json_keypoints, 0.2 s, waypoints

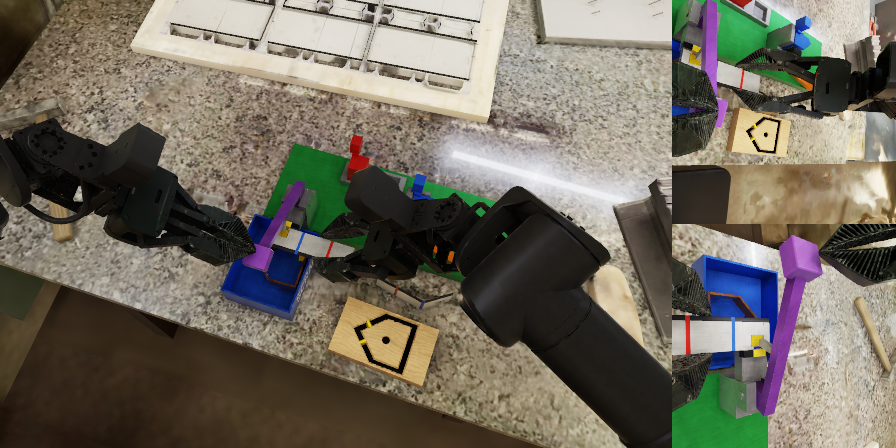R 442 140 99, 5 71 -70, 100 -6 1, 36. L 379 221 189, 10 -74 -67, -99 -12 -1, 0. Camera 168 42 796, 41 12 -90, 27 -96 0
{"right": {"points": [436.8, 55.1, 183.9, 414.4, 141.6, 99.2, 470.0, 138.4, 99.6]}, "left": {"points": [367.6, 309.5, 268.8, 369.3, 219.8, 188.5, 389.1, 222.1, 188.8]}}

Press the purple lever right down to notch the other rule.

{"right": {"points": [437.4, 54.3, 183.4, 433.2, 139.8, 98.7, 453.1, 138.6, 98.9]}, "left": {"points": [350.7, 311.5, 238.7, 352.0, 222.2, 157.9, 371.9, 224.7, 157.9]}}
